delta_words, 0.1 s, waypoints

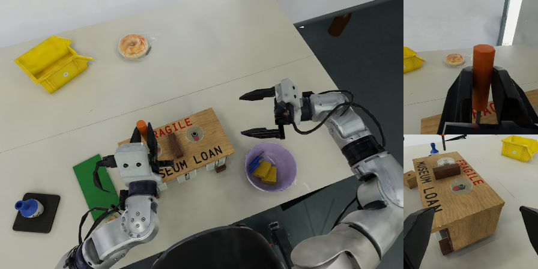R 96 504 280, -97 24 2, 2 0 100, 82. L -112 458 224, -6 1 100, 100 -2 6, 15. Camera 688, 0 91 42, 100 0 0

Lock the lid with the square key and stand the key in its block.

R right 0 tipaway 0 open 1 L left 1 down 12 near 3 ccw 6 tipleft 2 close 15
